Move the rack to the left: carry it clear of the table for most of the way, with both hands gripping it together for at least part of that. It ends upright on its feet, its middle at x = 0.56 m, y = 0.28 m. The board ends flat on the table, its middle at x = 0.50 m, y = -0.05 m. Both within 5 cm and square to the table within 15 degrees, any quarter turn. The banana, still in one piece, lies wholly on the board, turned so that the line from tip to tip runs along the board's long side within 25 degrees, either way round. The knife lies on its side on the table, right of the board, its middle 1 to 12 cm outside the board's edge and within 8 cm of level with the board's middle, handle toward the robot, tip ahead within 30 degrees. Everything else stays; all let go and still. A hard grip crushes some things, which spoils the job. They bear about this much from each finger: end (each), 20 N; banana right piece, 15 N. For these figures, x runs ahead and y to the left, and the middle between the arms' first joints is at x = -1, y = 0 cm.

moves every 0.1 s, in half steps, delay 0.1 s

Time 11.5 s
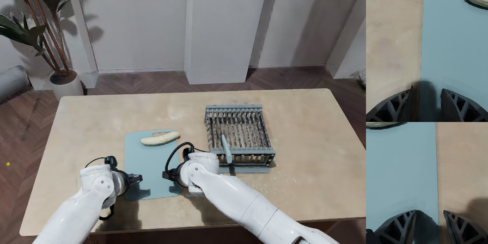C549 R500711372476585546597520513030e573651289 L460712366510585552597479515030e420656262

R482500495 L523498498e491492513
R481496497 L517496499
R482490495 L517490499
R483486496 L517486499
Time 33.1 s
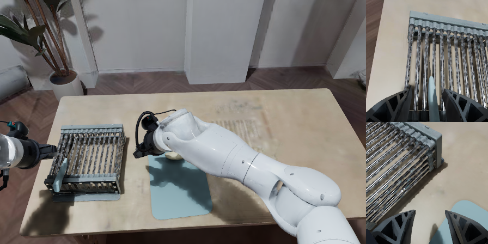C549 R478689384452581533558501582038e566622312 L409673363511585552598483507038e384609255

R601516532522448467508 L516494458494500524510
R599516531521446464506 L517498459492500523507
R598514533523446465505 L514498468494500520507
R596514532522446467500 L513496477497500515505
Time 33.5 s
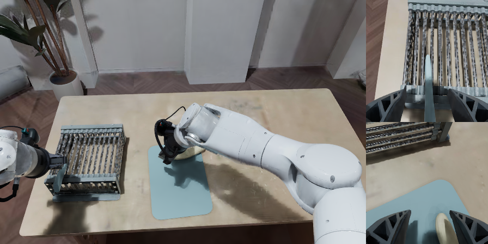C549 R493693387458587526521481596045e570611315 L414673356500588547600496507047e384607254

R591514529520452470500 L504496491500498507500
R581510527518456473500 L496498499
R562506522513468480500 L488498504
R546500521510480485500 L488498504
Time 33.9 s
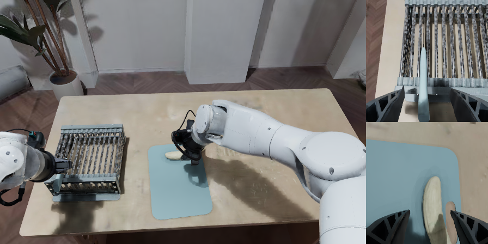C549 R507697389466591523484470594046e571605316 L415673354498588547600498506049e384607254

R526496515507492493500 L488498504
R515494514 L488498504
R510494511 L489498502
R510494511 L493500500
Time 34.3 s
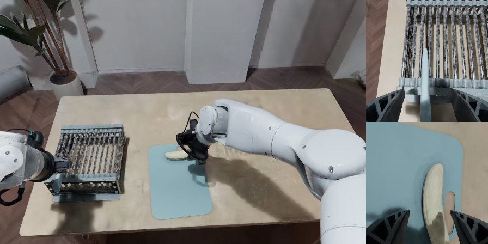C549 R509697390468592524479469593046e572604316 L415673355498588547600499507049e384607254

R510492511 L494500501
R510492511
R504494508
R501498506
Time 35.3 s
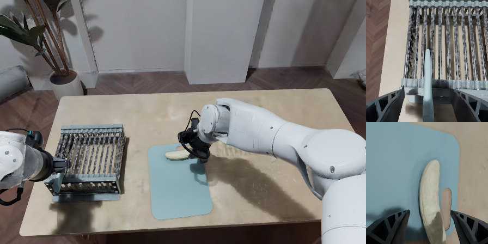C549 R510697392468591525480467592046e570605316 L413674355496588547600500508049e384609255

R486552507 L502544530
R485556509 L501556539500504500500
R484552506 L504554534
R485548505 L509546527
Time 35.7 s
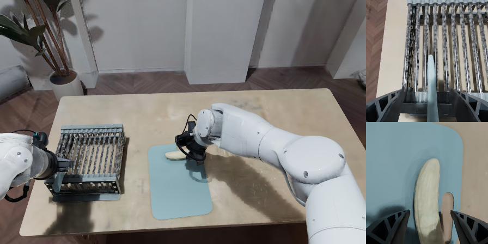C549 R507707395467591525479467592046e563611317 L412685362497588547600501505049e387616259

R492530502 L507538522
R498514496 L507534519
R501504498498500499495 L504518512499500497495e505502515
R499504497498498499495 L504504505501500498495e500494507
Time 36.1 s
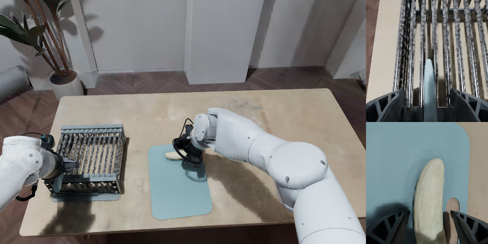C549 R506709395468591525479468592045e559614316 L413691364498589546600500505048e389619262

R499504497500498500490 L497488508503498499490
R499504494500500500490 L498494503502500501490
R501502496498500499490 L501498503500500500490
R500500500499500502490 L502498501500500500490
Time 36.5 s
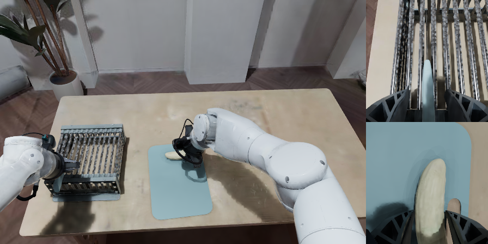C549 R506710395468592524478468592030e559614316 L413690365498588547600500505033e389619263

R499500502500500500490 L502498501500500500490
R500500500500500500490 L500500500500500500490
R500500500500500500490 L500500500500500500490
R500500500500500500495 L500500500500500500490
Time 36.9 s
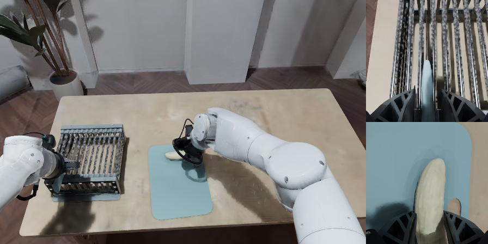C549 R506710395468591524479468592026e559614316 L413690365497588547600500505021e389619263

R500500500500500500495 L500500500500500500490
R500500500500500500495 L500500500500500500491
R500500500500500500505 L500500500500500500493
L500500500500500500494
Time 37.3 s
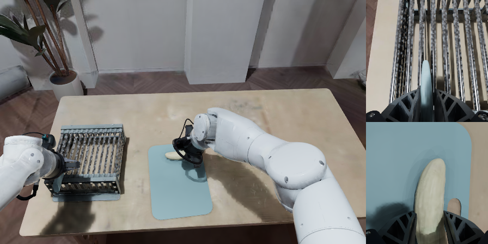C549 R506710395468591524479468592026e559614316 L413690365497588547600500505013e389619263

L500500500500500500495
L500500500500500500495
R500488500 L499490490500500500505
R500476500 L499480480
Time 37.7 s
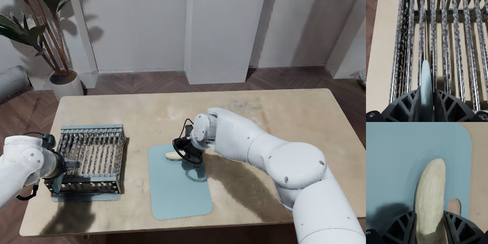C549 R506709395468592524478468592026e560613317 L413689365498588547600500505012e388617261

R501466503 L496464473506500502500
R499462504 L493454467511500502500
R498476503 L492446468521500501500
R499488502 L490442475529498503500
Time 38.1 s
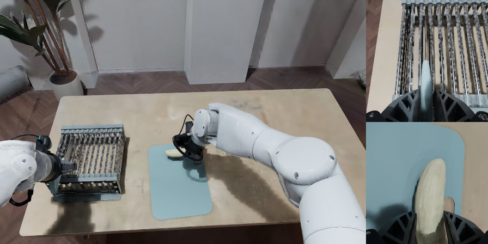C549 R506704395468592524478468592026e562610317 L415678360499581558600498505012e384608254

L488446475530498505500
R501496503 L487452477530500505500
R499496504 L487466480523500505500
R499496504 L486478481514500507500
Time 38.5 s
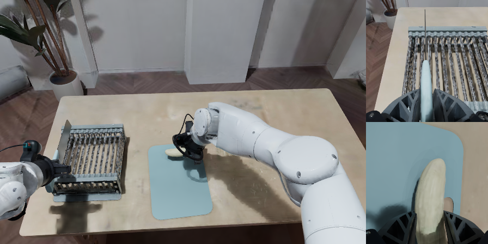C549 R506704395468592524478468592026e562610317 L414669357497568573600499505012e382597246

R499496504 L492488490507500504500
R499498502 L496498495
hold
hold
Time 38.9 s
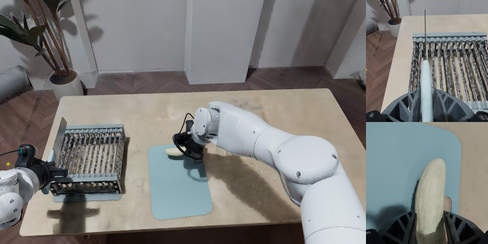C549 R506704395468592525480468593026e563610317 L413668356496567574600500505012e382593244

hold
R498500496500510500500
R497500491500520500500
R495502482499534502500
R495502478499546502500
R491504470499552502500
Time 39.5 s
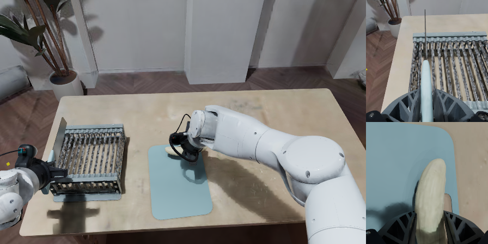C549 R506703393475591532503467594026e565611316 L413668356496567574600500505012e382593244

R489506466497554501500
R489508466497554501500
R488508468499554502500
R485508464499554502500
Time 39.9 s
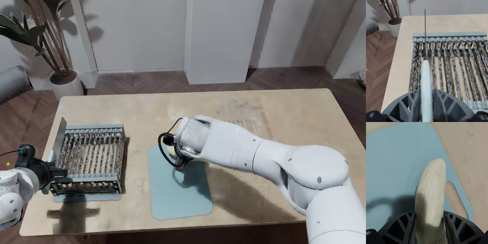C549 R505703389491591540542466585026e565616315 L413668356496567574600500505012e382593244

R482510462498554503500
R484508466497554501500
R491504470498556499500
R492506468498558499500
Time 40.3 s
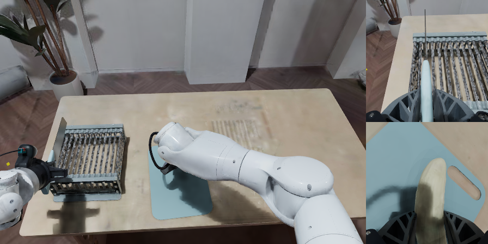C549 R503703383507591541572467561026e559623313 L413668356496567574600500505012e382593244

R488512463497560501500
R484512466498554503500e447504497
R488508471499548502500e453488503
R504498491503534495500
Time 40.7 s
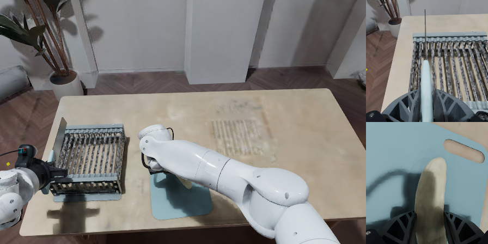C549 R501705376522592534591469527026e549628311 L413668356496567574600500505012e382593244

R498502489499524497500
R499512490498518499500
R498518492499514502500e480492501
R502526494500508500500e486492503
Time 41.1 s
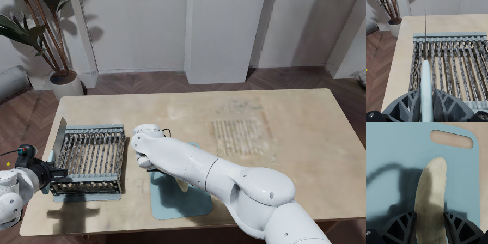C549 R500707374526592529594469513026e543627311 L413668356496567574600500505012e382593244

R504524505
R503518502499498497519
R504508498498500499519
R504504498500500500511
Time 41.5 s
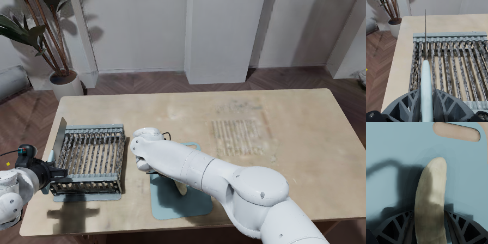C549 R501710375527592530594468513043e541626311 L413668356496567574600500505012e382593244

R502504497
R504504498
R503504499
hold
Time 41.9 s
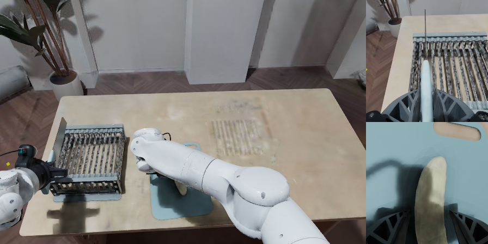C549 R501710375527592530594469513044e542626311 L413668356496567574600500505012e382594245

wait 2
R497486493 L518500502499500497500
R492470487 L534500503
R485438483 L575500506500502493500
R484412480 L602500509501502491500
R533422490509498508507e591460521 L633500513500504488500
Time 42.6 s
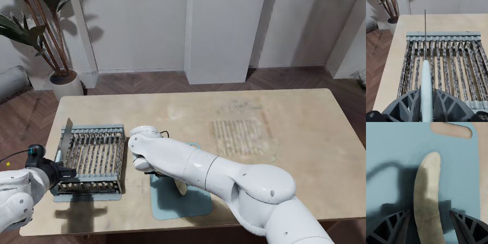C549 R500700370528592529594467513044e550624312 L423669357496567574600499507012e383602249

R580442498516498513507e642460514 L649500514502506487500
R628456505519500510510 L660498514503506485500
R628464502517500514507 L662500513500506486500
R631468500516500515510 L663500514501508484500
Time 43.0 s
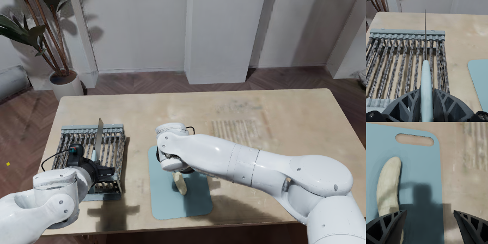C549 R520691370519590540596475510056e576618310 L450670358500568574600493506012e391622261

R630466502517500514507e643462438 L662498515502506482500e589612568
R631468500517500514510e631462424 L658506515503506478500e595602555
R635466502517502514507 L664520509500508471500
R636468501516502513510 L654532505496508469500
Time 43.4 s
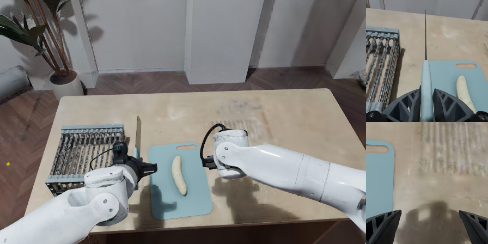C549 R550684371508585552599486508070e605611293 L483673361514566574597477502012e408642272

R633468498516502513507 L649532507499508466500
R635468498517502514510 L644538506500508464500
R635468498517502514507 L641544504498508463500e582554496
R624474497514504512509 L638546504498506463500e583552490
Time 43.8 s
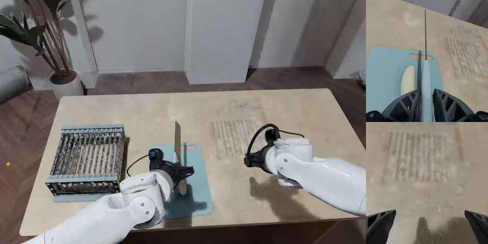C549 R576678371499579562600496507083e620604273 L510680364533559574589454497012e423652275

R608476499512502510506 L639548500496506462500
R580482502510502507505 L626548497496508466500
R561486502507504504500 L610544500498506470500
R526492500 L577560500499504480500
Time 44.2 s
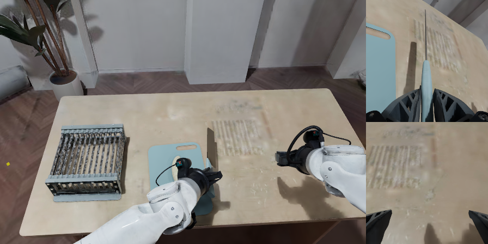C549 R589675371495575566600500507088e624600263 L531689365548551572577436494012e434658274

R512496500 L550576497496502488500
L522570500497500493500e533516483
R499496502 L511556498e524512482
R499496502 L506542494
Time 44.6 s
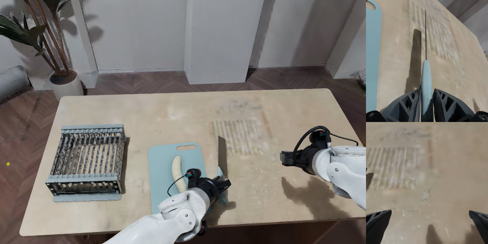C549 R591675371496575566600500506088e624600261 L537702365551548571573432494012e441660272

L505534496
L504516498500502500528
L504506498500502500528
L504502498500500500518
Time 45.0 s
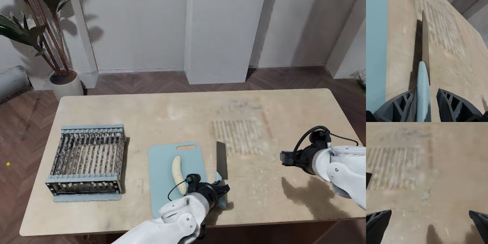C549 R591675371496575567600500506088e624600261 L537706365551548571573432494038e442661271

hold
hold
hold
hold
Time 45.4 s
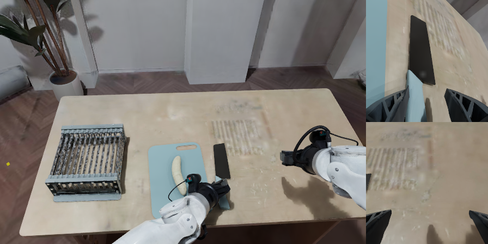C549 R591674371496574567600500506088e624599261 L537706365551548571573432494039e442661271

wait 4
L486492500
L473482501
L460464500
L457452496
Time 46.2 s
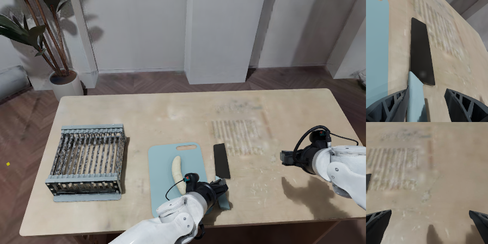C549 R591674371496574567600500506088e624599261 L534702364551549571573431494039e438660271

L450426489501500506513
L442408483501500510513
L444398483503500514533
L444398483505500518527e467488495
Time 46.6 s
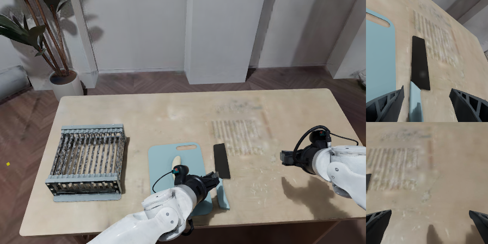C549 R591674371496574567600500506088e624599261 L524686360548553570577437495062e430658269

L460418488506500513526e482494498
L476444489502500508514
L487474494499500504507
L495484504
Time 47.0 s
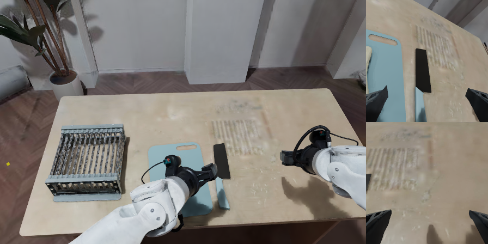C549 R591674371496574567600500506088e624599261 L518674358544555571582442494087e427657269

L496498502
L496498502
L496498502
L499496502
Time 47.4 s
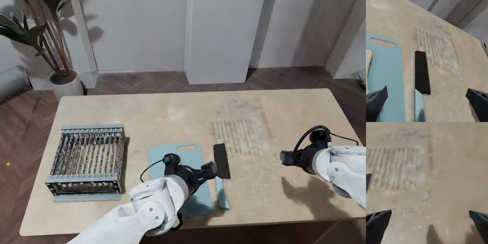C549 R591674371496574567600500506088e624599261 L518674358544555571582443494087e427657270

hold
hold
hold
hold
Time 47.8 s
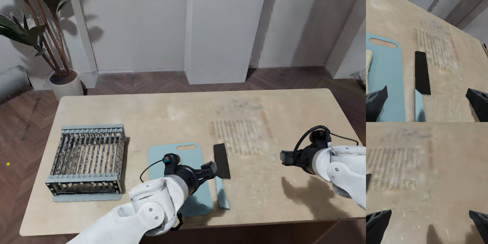C549 R591674371496574567600500506088e624599261 L518674358544555571582443494087e426657270

hold
hold
hold
hold
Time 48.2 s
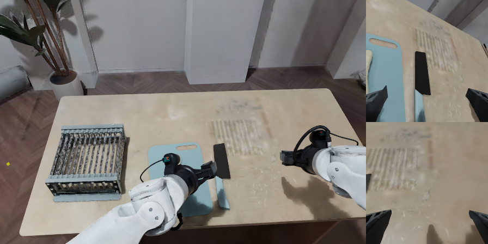C549 R591674371496574567600500506088e624599261 L518674358544555571582443494087e426657270

done
